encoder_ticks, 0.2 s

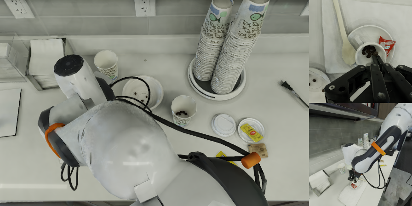R joints 33 33 6 -105 -6 138 24, 507 401 75, -1 -1 -100, -33 95 -1, 5. Camera 204 157 893, 44 7 -89, 14 -99 -1
2422,2423,2114,854,1984,3615,2318,5

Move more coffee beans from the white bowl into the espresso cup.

2414,2409,2117,822,1984,3644,2300,0
